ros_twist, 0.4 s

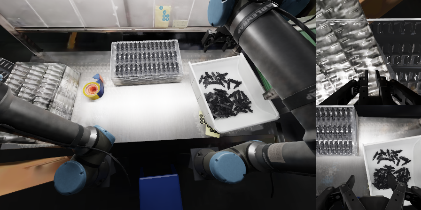R 513 -319 311, 0 0 -100, 3 -100 0, 87. L 435 781 158, 0 0 -100, 48 88 0, 22. Camera 70 -13 772, 35 -5 -93, -6 -100 3

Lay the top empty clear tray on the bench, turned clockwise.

right_twist: {linear: {x: 0.000, y: 0.000, z: 0.000}, angular: {x: 0.00, y: 0.00, z: 0.00}}
right_gripper: {position: 0.087}
left_twist: {linear: {x: -0.002, y: -0.001, z: -0.017}, angular: {x: 0.00, y: 0.00, z: 0.00}}
left_gripper: {position: 0.023}
